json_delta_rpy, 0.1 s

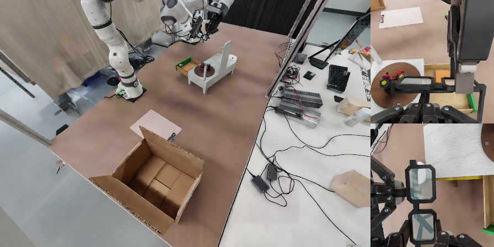R 315 10 333, 23 66 -71, -23 -67 -70, 40. L 370 23 324, -23 -65 -72, -95 32 1, 0. Camera 853 -1111 864, -31 50 -81, 86 51 -2

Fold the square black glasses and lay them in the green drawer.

{"right": {"grip": 0.00}, "left": {"position": {"x": -0.1, "y": 0.3, "z": -0.3}, "grip": 0.01}}
